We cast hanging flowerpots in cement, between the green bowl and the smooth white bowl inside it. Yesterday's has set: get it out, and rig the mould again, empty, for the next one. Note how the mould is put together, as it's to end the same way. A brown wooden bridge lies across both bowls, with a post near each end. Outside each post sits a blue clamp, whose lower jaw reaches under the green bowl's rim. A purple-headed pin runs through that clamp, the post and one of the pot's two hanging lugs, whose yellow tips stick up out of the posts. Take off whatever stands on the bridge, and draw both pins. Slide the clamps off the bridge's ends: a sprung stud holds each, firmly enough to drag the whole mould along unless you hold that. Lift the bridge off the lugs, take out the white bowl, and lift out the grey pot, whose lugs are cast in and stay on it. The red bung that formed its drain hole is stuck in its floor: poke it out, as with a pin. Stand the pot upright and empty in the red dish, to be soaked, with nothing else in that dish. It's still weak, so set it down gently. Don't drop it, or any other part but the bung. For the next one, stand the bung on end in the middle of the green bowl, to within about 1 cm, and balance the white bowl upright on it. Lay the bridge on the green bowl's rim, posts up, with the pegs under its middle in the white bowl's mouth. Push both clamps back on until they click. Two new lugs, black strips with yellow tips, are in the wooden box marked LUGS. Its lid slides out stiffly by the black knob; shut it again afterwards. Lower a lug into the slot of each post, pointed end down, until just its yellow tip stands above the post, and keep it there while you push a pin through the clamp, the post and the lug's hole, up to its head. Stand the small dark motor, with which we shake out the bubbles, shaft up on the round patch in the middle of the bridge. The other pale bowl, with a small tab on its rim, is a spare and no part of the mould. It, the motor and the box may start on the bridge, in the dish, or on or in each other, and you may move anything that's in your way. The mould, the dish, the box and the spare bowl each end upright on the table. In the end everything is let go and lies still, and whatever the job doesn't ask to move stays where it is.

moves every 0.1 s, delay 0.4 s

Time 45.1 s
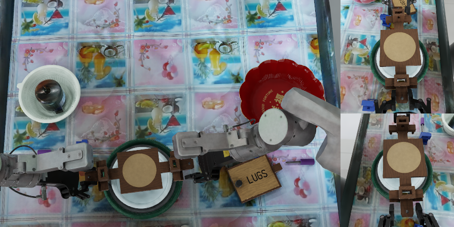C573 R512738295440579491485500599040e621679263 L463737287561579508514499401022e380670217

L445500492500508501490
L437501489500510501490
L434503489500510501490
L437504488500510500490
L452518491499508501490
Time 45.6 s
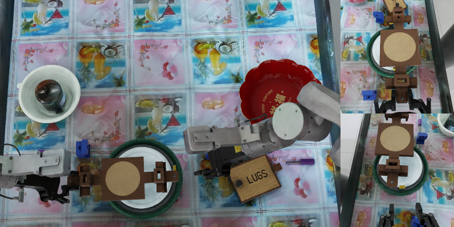C573 R516732296440579491485500599040e623676261 L449733283562578501501500400022e380668211

L460533489498509501490e500492513
L474555490497507501490
L490569493496504500490
L502562495497503499490
L503551497498502499490
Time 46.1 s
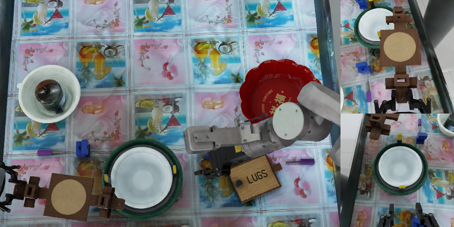C573 R516732296440579491485500599040e623676261 L426736279561579493486503401022e380665208

L502534499
L501522498
L500513499
L500510499
L501505499
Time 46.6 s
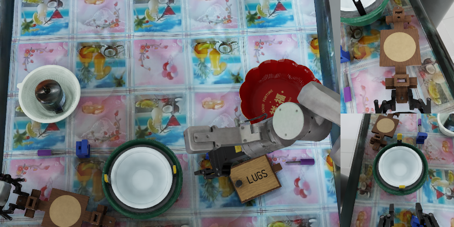C573 R516732296440579491485500599040e623676261 L421763277560579487479500402022e380674216

L501503499
L500502499500500500518
L500502499500500500519
L500502498500501500516
L500502498
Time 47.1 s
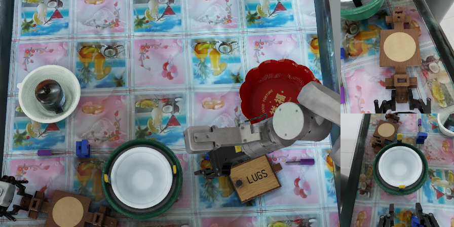C573 R516732296440579491485500599040e623676261 L421768278560579487479500402022e380677217

L500502498
L500502498
L500502498
hold
hold
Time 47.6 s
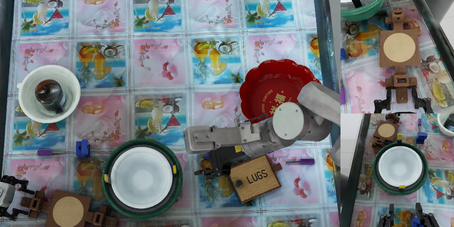C573 R516732296440579491485500599040e623676261 L421768278560579487478501402039e380677217

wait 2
R495503497502501498500
R491505493504501497500
R478511481509501492494
R469518473512503488494
R454521458515502485488
R448525453517504483491
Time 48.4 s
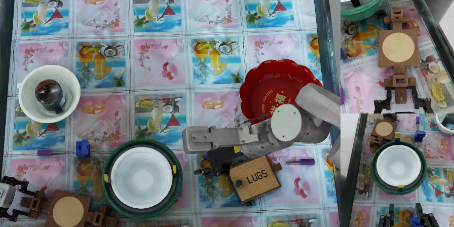C573 R515733296441581494487498599040e622676262 L421768277560579487478500402039e380678217

R448523451516503484490
R457526462520508479494e372460565
R467526466521508477495e369452557
R479527471521508474500e369448545
R496524481519507475500e392455532
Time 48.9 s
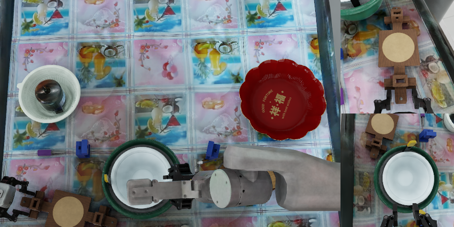C573 R499741284456589514494481598027e605682275 L421768277560579487478500402039e380678217

R507518491517504479500e420464519
R509510498513501485500e451477508
R500501499505498496500
hold
hold
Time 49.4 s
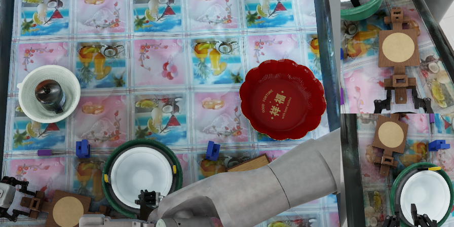C573 R487747274471591529499470595021e578673289 L421768277560579487478500402039e380678217

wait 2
R498507502
R497513505
R498517506e491493501
R498516505e488486501
R498509508
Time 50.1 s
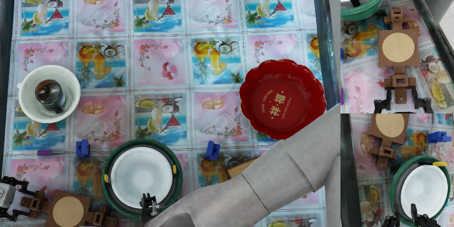C573 R488748274477591536496462593021e567668291 L421768277560579487478500402039e380678217

R499507505
R500507505
R500507502e493494500
R499504500e493492500
hold
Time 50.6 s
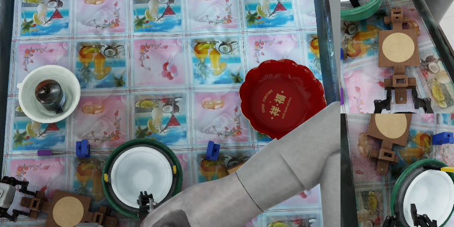C573 R486754276477591535496463593020e565667291 L421768277560579487478500402039e380678217

R500502500500500499480
R500503500500500499480
R500502501500500500490
R500501500500500500493
R500501500500500500493
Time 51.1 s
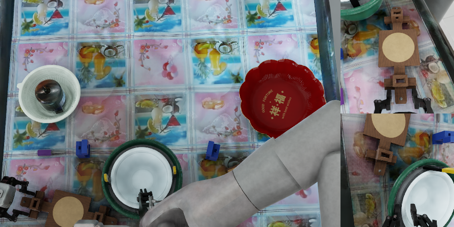C573 R486757277478591536496463593015e563666291 L421768277560579487478500402039e380678217

R500501500500500500493
R500494500
R500487500
R500474502
R500466503
R498462504e501463497 L496494502
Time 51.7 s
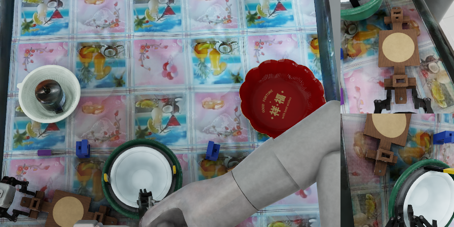C573 R486757276478591535496463593008e563664291 L421768277560579487478500402039e380678217

R498463505e500460495 L493489503
R501474518 L495483507501498500500
R503486530502498500493 L498479508501497500500
R507495547 L517478508500495499500
R510499558500499500493e532503497 L534478509500492499500
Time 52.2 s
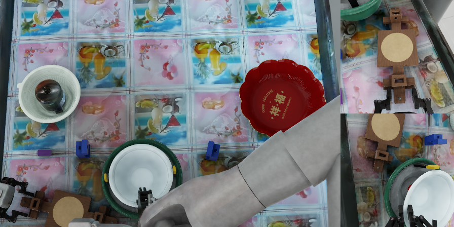C573 R486742276478591534496464593008e566656290 L420767277560579486478499403039e380677217

R514501563499499500493e530495495 L549474509501491498500
R518499567501499500493 L555470510501489497500
R523499567501499500493 L557469510501489497494
R527498566501499499493 L557469509501489498494
R533503563501499499493 L552472508502491498494
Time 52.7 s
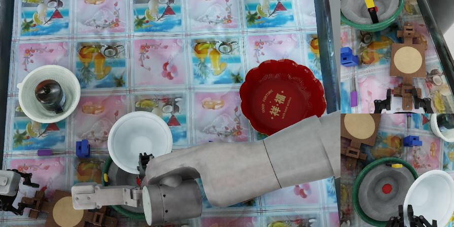C573 R488739298475591533490463592008e576651289 L431757281563578493491499400039e380673215

R538509559501499500493 L546475506502493498500
R544519552501499499493 L532482505501495498500
R545524548501498499493 L522487503501497498500
R544530543 L510493502
R545533541500499500493e513526501 L505496500
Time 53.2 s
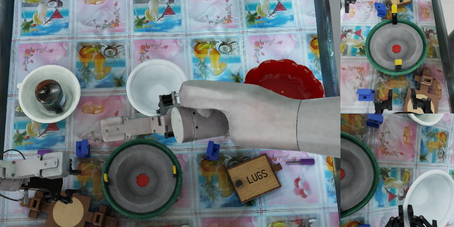C573 R499740326473591532485463592008e584646286 L455745286565576506511499401033e380671214

R538531533500498500493e511528502 L501497501
R532529526 L501497501
R517523513 L501497501
R507519504 L501498501
R499513500 L501498500
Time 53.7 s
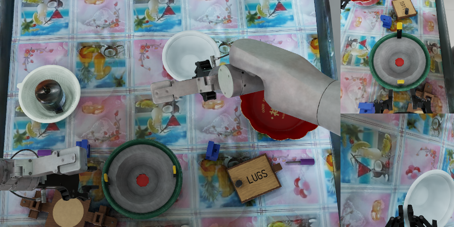C573 R519753349472590532480462590008e589651285 L462741287566575509515499401032e380672215

R499509500e501511501
R500504500e502509500
R500502499
R500500500500500500514
R500500500500500500513
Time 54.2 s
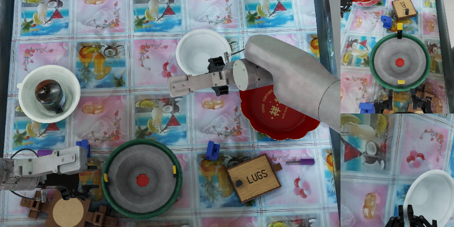C573 R525762354472591532480462590008e590658286 L463741288566574510515500401032e380672215

R500500501500500500510
hold
hold
hold
hold
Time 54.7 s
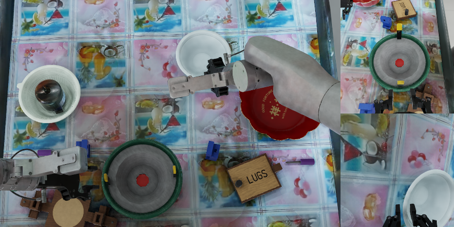C573 R525763354472591531480462591020e591660286 L463741287566574510515500401032e380672216

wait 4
L504504501500501500500
L507509501
L513515502500501500500
L516521501
L514517499
L509512499
L504507500
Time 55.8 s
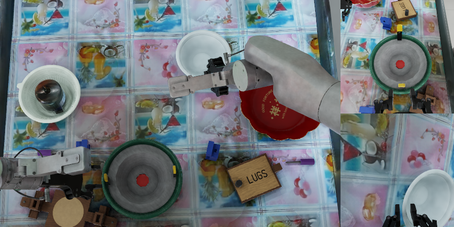C573 R525763354472591532480462591020e591660286 L465743288566574510514501401032e380674217

L502504499
L500503499499501500467
L499503499499501500467
L500502500500500500480
L500502500500500500486
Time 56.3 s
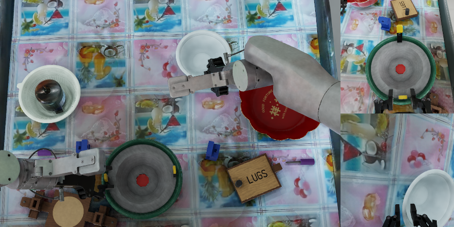C573 R525763354472591532480462591020e591660286 L470748289566574509513501401032e381680220

L500502500500500500486
L499502500499500500486
L499502500
L500502499
L500502499
L500502499
L500502499
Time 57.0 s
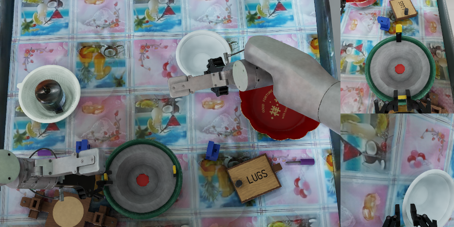C573 R525763354472591532480462591020e591660286 L470748289567574508512500401014e381680220

L499502499
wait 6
R502493497 L500495500
R503487495 L500488500
R513480490498500502500 L500473500
R521478485496499504500 L502459502
R537482476494500508500 L505458509503500499490
R548488468492500511500e555501464 L507463514503500500490
R558494463490501512500e557508457 L516473528503500499490
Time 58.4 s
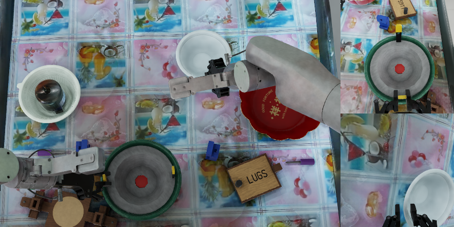C573 R526760352471591530480463591020e594658284 L469746288566575507513497401014e381680221

R558497462490503513500 L524481541503500498490
R558500461490503513506 L527485547503499498490
R558500460490503513506 L528485547503499498490
R558501461490503513506 L528487548502500498490
R558502461490504513500e524517458 L528488548502500498490
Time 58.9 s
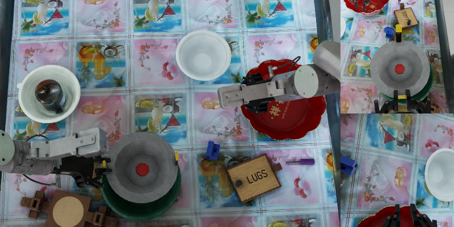C573 R545753337455588516482473595020e615656270 L472733295565576508514498401014e383682226

R557507462490505514500e518519464 L528489548
R557512461490505515500 L527490548502499499490
R548523467491505512500 L527491547
R539530474492505509500 L527492547501499498490
R524526481493502506500 L528493547502499498490
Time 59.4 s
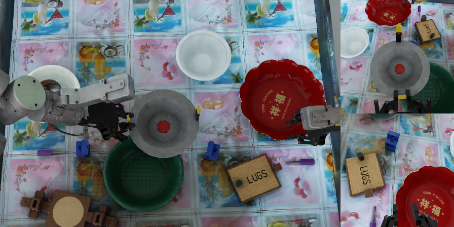C573 R572753317435576502488488599027e630662251 L483731318565575510516499401014e394693249

R515521487495501503500 L527494548502499499490
R505511494 L527495547501499499490e539484532
R502505497 L527496547e542482529
L524497544502499499490
L522498540
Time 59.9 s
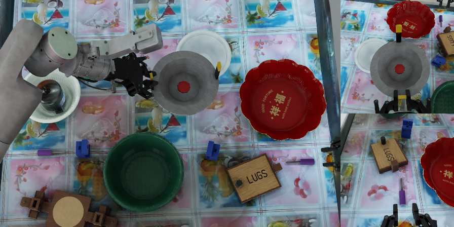C573 R591762304422563497495499600027e632669248 L494731341565575512519499402014e411693267

L516499525501499498490
L510500513
L505498505
L504495502
L504493501
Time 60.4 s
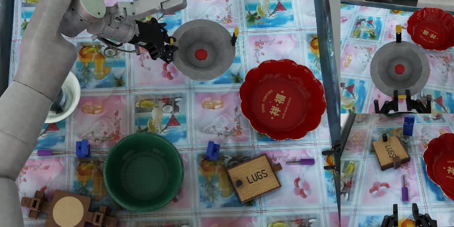C573 R592764303422562496495500600027e631670249 L505734362565575513521499402014e431687280

L504493502
L504493502
L504493501
L503492501
L503492501
L503493501
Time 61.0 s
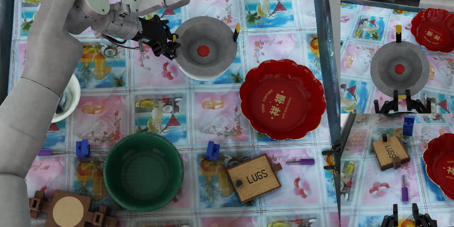C573 R592764303422562496495500600027e631670249 L505736364565575514522499403014e434687281

L503493501
L503493502
L503493502
L502493502
L503492501
L503492501
R495503501 L502495501
R490507502 L500499501502501498490
R484511501 L501502502
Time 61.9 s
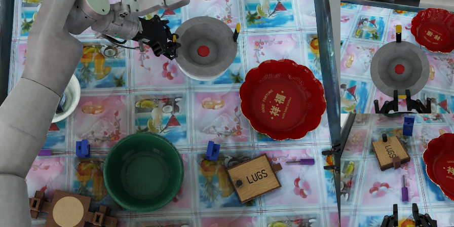C573 R592764303422562496495500600027e631670249 L506736364565575514522499402014e434687281

R481513500 L502502502
R484511499 L503500502
R489508498 L503499501
R493506499 L502499501
R494504499 L502498501
R497503499 L502498501e498494501
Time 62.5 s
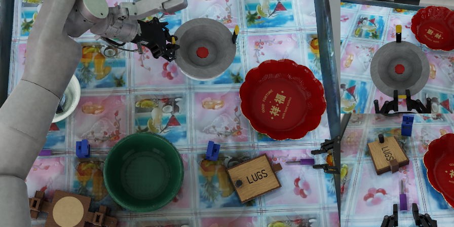C573 R586768305422562497496500600027e630671251 L505738364566574514521500402014e434688281

R499501499 L502498501e497494501
R499501499500500500473 L499498501
R498501500500500500473 L498497501
R499501499500500500484 L498497501
R499501499500500500488 L499497502
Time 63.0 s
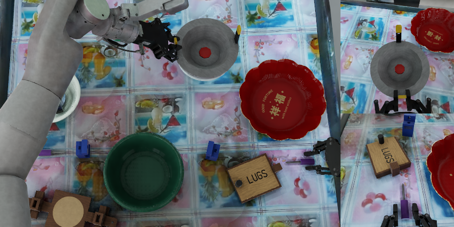C573 R583770304422562496495500600027e629672252 L506739364567573514521499402014e434688281

R500501499500500500488 L500498502
R500501499500500500488 L500498502
L499498502
L499497502
L500497502
L500498501
L500498501
L500497502
L500497502
L500498501
L499498502
R500493499 L500497502
R500486500 L500497501
R495475507501491496490 L500498502
R489468514502482491490 L500497502
R479459526506475488490 L499497502
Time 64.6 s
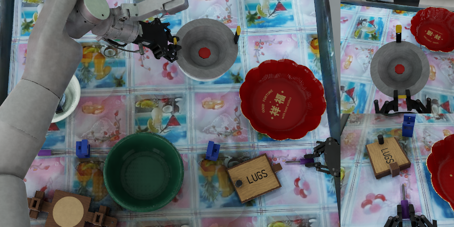C573 R583770304422562496496500600013e629672253 L506739364566573514521500402014e434687281

R476456529507470486490 L500498501
R474454531509468487490 L500498501
R474455531510468487490 L500497502
R474459530512468487490 L500497502
R472463530513467488490 L500497501
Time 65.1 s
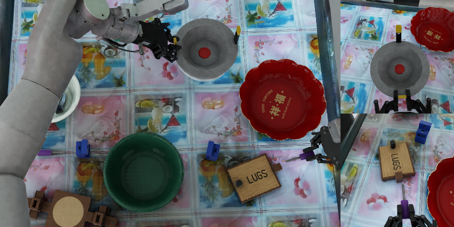C573 R579758307436573477468502595013e626665257 L506739364566573514521500402014e434687281

R473468531514467489490 L500498501
R472471533516467489490 L500497502
R470478534516468492490 L500497502
R466483535516468494490 L500498502
R465490536517469496490e463486514 L500498502
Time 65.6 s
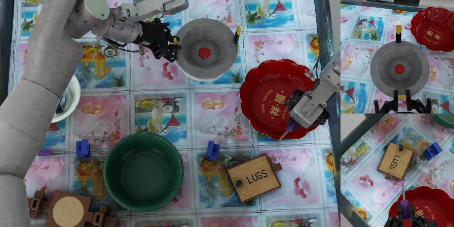C573 R567740320472589465422500562013e610652274 L506739364566574514521500402014e434687281

R462494536517468498490e467491511 L500497502
R465496536517468499490 L500497501
R462497535516469502490 L500498501
R462500533515469505490 L500497502
R461501533514469506490 L500497502
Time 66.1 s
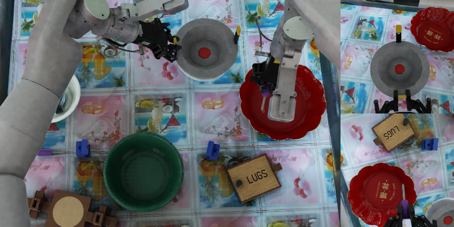C573 R552732337499599486400500509013e592644283 L506739364566573514521500402014e434687281

R461502534513468509490 L500497501
R459501537514466510490 L499498501
R460501537514465511490 L500497502
R460502536513463512490e477500506 L500497502
R470514525509469508490e477503506 L500498502
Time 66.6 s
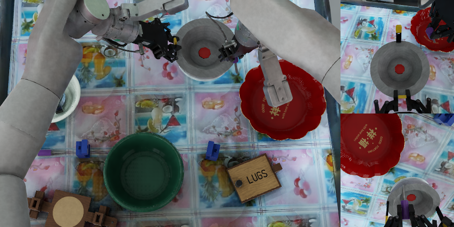C573 R534732357492599515412501453013e585651287 L506739364566574514521500402014e434687281

R482526515506477503490e480510506 L500498502
R494528505502490500490 L500497502
R499525499 L500497502
R500511500 L500497501
R500504500 L500498501
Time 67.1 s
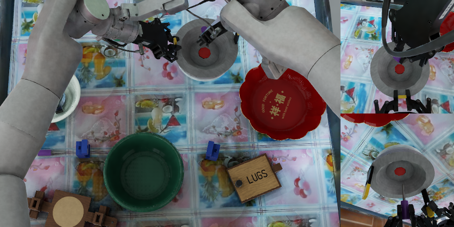C573 R520736370470592524438500422013e580654289 L506739364566573514521500402014e434687281

L500497502
L500497502
L500497501
L500498501
L500497502
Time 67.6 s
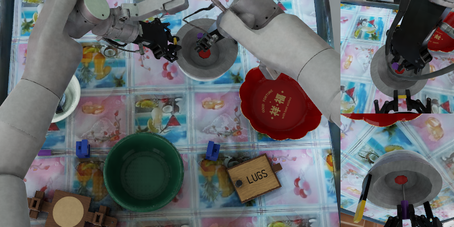C573 R520742369470593523439500421013e577658289 L506739364566574514521500402014e434687281

L500497502
L500497502
L500498501
L500498501
L500498501
L500498501
R500504502 L500497502
R500509503 L500498501
R500515500 L500498501
R500516498 L500498501
R501515498 L500498501
R502514499 L500498501
R502510499 L500498501
R501505498 L500498501
R500502498 L500498501
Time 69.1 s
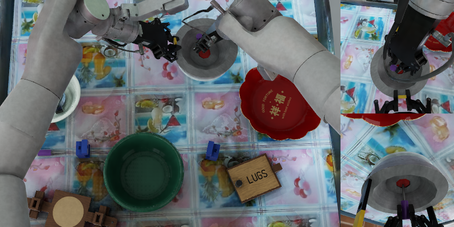C573 R520746370470592524439500421013e576661290 L506739364566574514521500402014e434687281

hold
hold
hold
hold
hold
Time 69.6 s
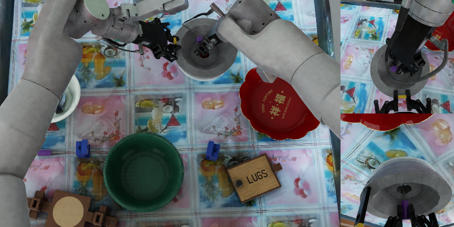C573 R520749370470593524439501421013e576662290 L506739364566574514521500402014e434687281

R501496496499503499490
R502490493498505498490
R502475486495512496490
R504464480493518494490
R503453469490523493490
R506447465488528492490
R516447456485533491490e486433488
R526444447481538489490e481420481
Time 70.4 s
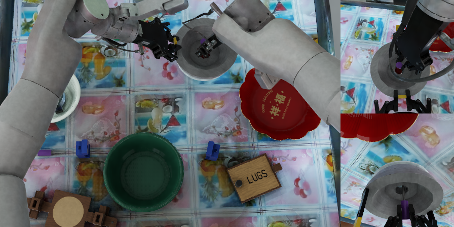C573 R522744366480595522428500431013e577659289 L506738364566573514521500402014e434687281

R540447436477545489490e490422476
R553450428473551489490e504429473
R567459418469556492490e525441469
R577467409466559495490e546453465
R582477406465559499490e565469461
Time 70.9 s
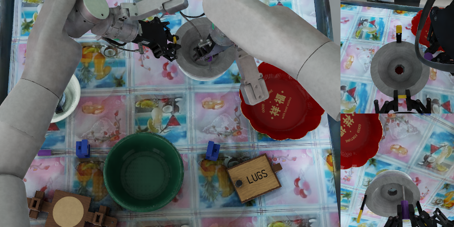C573 R524729351492599509408496462013e579645286 L506738364566573515521500402014e434687281

R579487409466556503490e578486457
R566503428473548508490e579507459
R550517456483537510490
R537531471487533512490
R535540477488533513490e552546467
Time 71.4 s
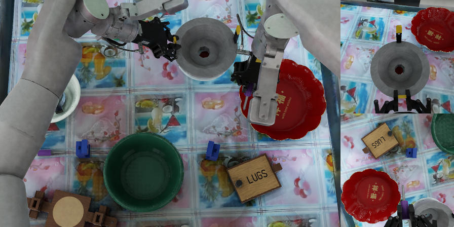C573 R550720321489596473407500537013e593634276 L506738364566573515521500402014e434687281

R532552482489533514490e546556468
R530560486490533516490
R530564488491533516490
R531564489493532515490e518547476
R527556489494526512490e512543480
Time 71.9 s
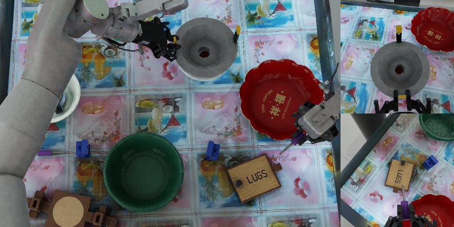C573 R569733307455583468441499580013e620644261 L506738364566573515521500402014e434687281

R522548488496521510490
R512536491497511505490
R506526493498503501490
R500515498
R500509499e499509500
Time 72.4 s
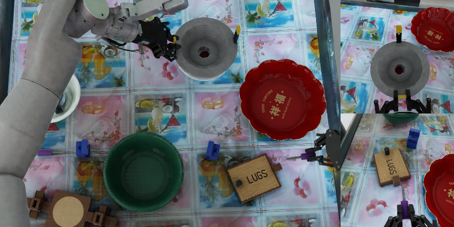C573 R581760305423564493489498599013e630665251 L506738364566573515521500402014e434687281

R500504501e501506498
R500502500
R502501499499500500516
R502500500500500500516
R501500501500501499513
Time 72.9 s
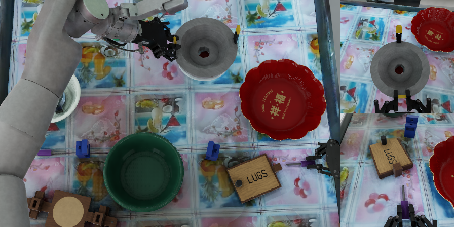C573 R583769303421561496495500600013e630672251 L506738364566573515521500402014e434687281

hold
hold
hold
hold
hold
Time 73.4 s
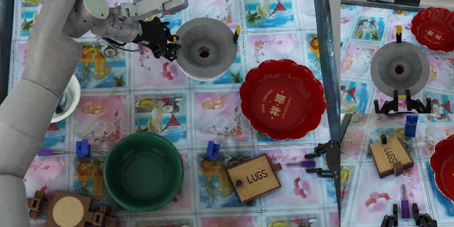C573 R584769303421562496495501600027e630672251 L506738364566573515521500402014e434687281

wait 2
L505497497
L510494494
L522486486
L530481480
L539482475
L541486473
L544493471
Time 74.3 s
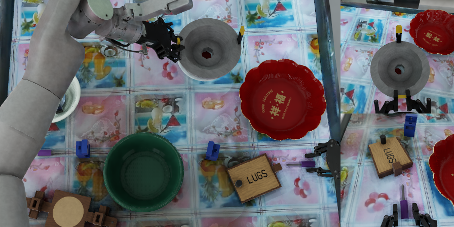C573 R584769303422562496496500600027e630672251 L510736362566574515522500403014e433687281

L547497470
L547502470
L546504470
L545508470
L544510471
